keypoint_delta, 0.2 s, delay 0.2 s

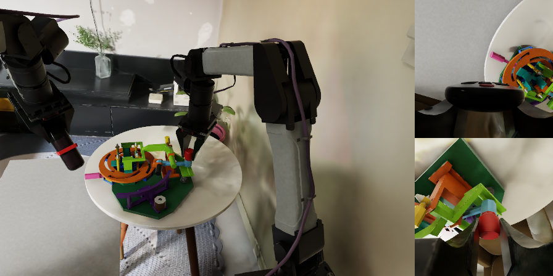R 3 464 626, -1 100 3, 93 2 -37, 25. L -304 386 560, -12 91 39, 71 -19 67, 40. Camera 560, 6 55 83, 99 -11 0

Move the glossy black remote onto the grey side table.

R500500500523501491477499509 L447516492509521441574507489
